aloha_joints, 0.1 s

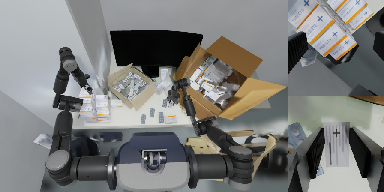R joints -55 92 73 -82 2 112 50, 546 -206 15, 12 -7 -99, -56 -83 0, 31. L joints -158 -77 118 -103 -69 147 -22, 467 385 364, 1 0 -100, -68 -74 -1, 75. Camera -93 34 1283, 49 -1 -87, -2 -100 0
[-2.751, -1.340, 2.054, -1.796, -1.198, 2.571, -0.378, 1.00, -0.956, 1.611, 1.278, -1.438, 0.036, 1.950, 0.874, 0.42]

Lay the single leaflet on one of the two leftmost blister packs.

[-2.751, -1.340, 2.054, -1.796, -1.198, 2.571, -0.378, 1.00, -0.939, 1.618, 1.274, -1.456, 0.038, 1.986, 0.867, 0.39]
